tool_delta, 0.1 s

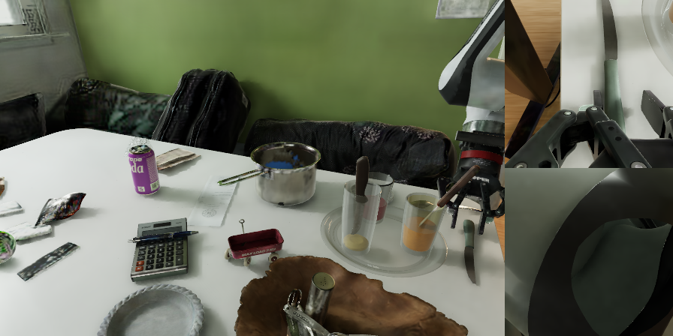R 425 409 553, -33 76 -56, -86 0 50, 44. Camera 428, -1 43 90, 100 3 0

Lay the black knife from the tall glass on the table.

R505499489500500500501
